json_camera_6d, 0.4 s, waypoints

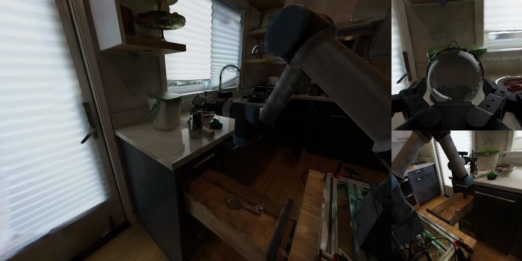R 31 -138 795, -74 -23 64, 68 -21 71, 85. Camera 351, -2 -93 -36
{"arm": {"position": [0.031, -0.138, 0.795], "rotation": [0.031, -0.950, -0.310, 0.675, -0.209, 0.707], "gripper": 0.085}}

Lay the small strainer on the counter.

{"arm": {"position": [0.043, -0.141, 0.781], "rotation": [0.031, -0.950, -0.310, 0.676, -0.209, 0.707], "gripper": 0.085}}
